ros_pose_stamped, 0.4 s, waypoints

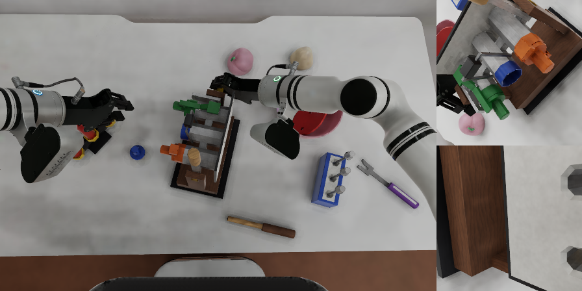R 462 -22 115, 37 62 -69, 17 69 70, 20. L 384 165 178, 31 -53 -79, -42 67 -61, 24. Camera 149 3 782, 27 -3 -96, -1 -100 3
right_pose: {position: {x: 0.4624, y: -0.0220, z: 0.1150}, orientation: {x: 0.150, y: 0.908, z: 0.364, w: 0.145}}
right_gripper: {position: 0.0199}
left_pose: {position: {x: 0.3845, y: 0.1648, z: 0.1778}, orientation: {x: -0.260, y: 0.909, z: -0.314, w: 0.083}}
left_gripper: {position: 0.0241}

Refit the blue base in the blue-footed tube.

right_pose: {position: {x: 0.4602, y: -0.0210, z: 0.1141}, orientation: {x: 0.150, y: 0.908, z: 0.364, w: 0.141}}
right_gripper: {position: 0.0000}
left_pose: {position: {x: 0.3475, y: 0.1852, z: 0.1382}, orientation: {x: 0.010, y: 0.942, z: -0.173, w: 0.288}}
left_gripper: {position: 0.0287}
